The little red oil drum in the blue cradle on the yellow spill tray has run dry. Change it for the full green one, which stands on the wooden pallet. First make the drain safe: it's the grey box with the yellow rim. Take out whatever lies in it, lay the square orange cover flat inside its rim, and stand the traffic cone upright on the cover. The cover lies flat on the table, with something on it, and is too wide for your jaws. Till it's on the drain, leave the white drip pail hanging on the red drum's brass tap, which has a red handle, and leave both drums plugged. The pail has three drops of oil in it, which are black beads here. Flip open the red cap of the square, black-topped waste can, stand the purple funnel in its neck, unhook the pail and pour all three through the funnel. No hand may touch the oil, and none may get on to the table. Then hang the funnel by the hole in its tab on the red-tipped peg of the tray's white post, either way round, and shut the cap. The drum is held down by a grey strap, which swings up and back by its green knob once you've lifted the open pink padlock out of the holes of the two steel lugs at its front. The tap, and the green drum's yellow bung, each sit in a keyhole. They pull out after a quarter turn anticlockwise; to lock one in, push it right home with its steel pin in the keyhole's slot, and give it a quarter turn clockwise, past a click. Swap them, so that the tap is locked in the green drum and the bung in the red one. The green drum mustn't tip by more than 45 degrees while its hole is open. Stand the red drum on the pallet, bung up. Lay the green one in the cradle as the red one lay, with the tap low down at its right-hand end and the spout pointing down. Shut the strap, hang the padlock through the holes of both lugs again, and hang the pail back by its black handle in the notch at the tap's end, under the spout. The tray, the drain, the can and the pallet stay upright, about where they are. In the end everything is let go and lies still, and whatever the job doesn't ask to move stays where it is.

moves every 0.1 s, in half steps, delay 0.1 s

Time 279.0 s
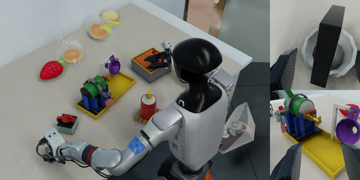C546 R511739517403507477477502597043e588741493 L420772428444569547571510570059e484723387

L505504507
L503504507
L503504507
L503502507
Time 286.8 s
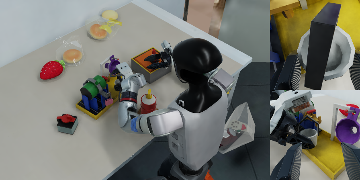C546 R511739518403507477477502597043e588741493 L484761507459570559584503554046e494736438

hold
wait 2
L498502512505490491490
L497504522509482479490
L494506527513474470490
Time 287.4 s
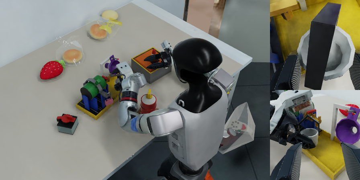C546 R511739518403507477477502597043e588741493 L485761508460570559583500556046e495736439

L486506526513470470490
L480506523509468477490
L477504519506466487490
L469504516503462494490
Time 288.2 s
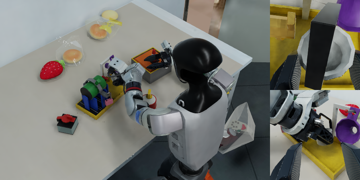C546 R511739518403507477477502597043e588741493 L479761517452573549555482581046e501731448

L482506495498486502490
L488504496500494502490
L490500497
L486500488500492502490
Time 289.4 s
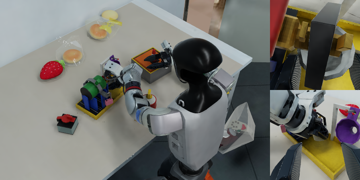C546 R511739518403507477477502597043e588741493 L473764512441573535543491590046e502730450

L488512488481500517490
L488512488481500517490
L487510490483500518490
L491506493488500512490
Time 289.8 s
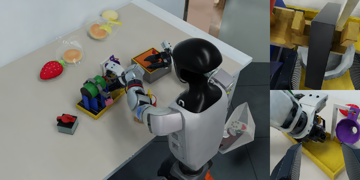C546 R511739518403507477477502597043e588741493 L472766510435571528543504590046e504728452

L493502495495500509490
L494498499
L496498501
hold
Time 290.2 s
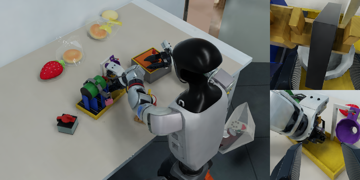C546 R511739518403507477477502597043e588741493 L471766510434570526543506590046e504727452

L496498499
hold
hold
hold
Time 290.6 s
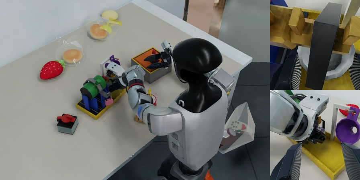C546 R511739518403507477477502597043e588741493 L471766510433569527543507590046e505728452

hold
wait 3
L500502500500500500514
L500502500500500500512
L500502498500500500508
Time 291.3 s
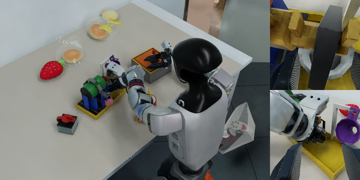C546 R511739518403507477477502597043e588741493 L471766510433569527543507590052e504728452

hold
hold
hold
hold
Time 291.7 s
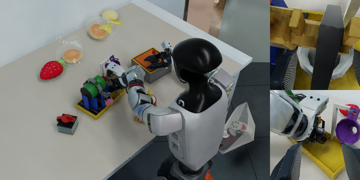C546 R511739518403507477477502597043e588741493 L471766510433569527543507590056e504729451

hold
L515484494503506496500
L530470488505512493500
L540456490509528491500
L540452492509538493500
L541452496509548495500
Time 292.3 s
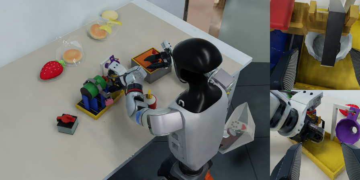C546 R511739518403507477477502597043e588741493 L474762507437570534551505586056e501733447

L538456491507548495500
L537458485508548497500
L537458479512548500500
L538458477516546502500
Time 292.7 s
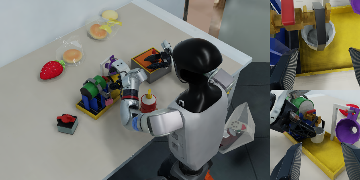C546 R511739518403507477477502597043e588741493 L480755504449568553573502568056e495736440

L534456475518546505500
L536456477518546505500
L532456472516544504500e480506459
L532456472516544504500e481504461
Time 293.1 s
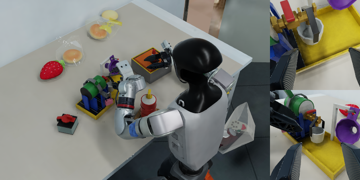C546 R511739518403507477477502597043e588741493 L485748500462561570588501547056e490738431

L532456472516544504500
L517470480512528502500
L509486491507514497500
L502496498503502494500
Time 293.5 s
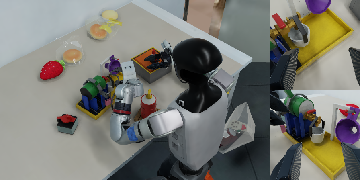C546 R511739518403507477477502597043e588741493 L489742496477554581597502526056e487738426

L494500497
L494500497
L496500497
hold
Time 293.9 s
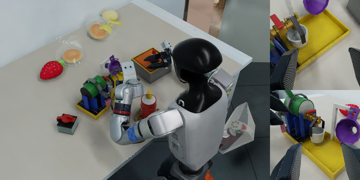C546 R511739518403507477477502597043e588741493 L490742495478554582597501525056e487738426

hold
hold
hold
hold
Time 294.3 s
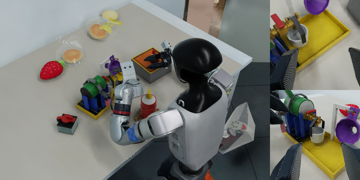C546 R511739518403507477477502597043e588741493 L489742495478554582597500525056e488738425

hold
hold
hold
hold
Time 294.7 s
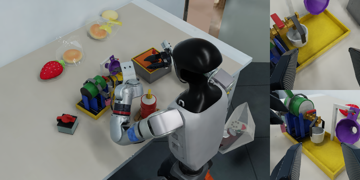C546 R511739518403507477477502597043e588741493 L489742495478554581597500526056e488738425

hold
hold
hold
hold
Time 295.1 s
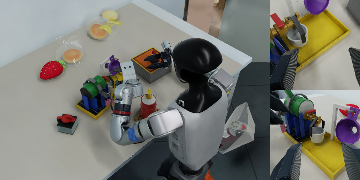C546 R511739518403507477477502597043e588741493 L489742495478554581597500526056e488738425

hold
hold
hold
hold
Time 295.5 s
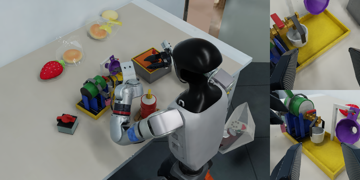C546 R511739518403507477477502597043e588741493 L489742495478554581597500526056e488738425

done
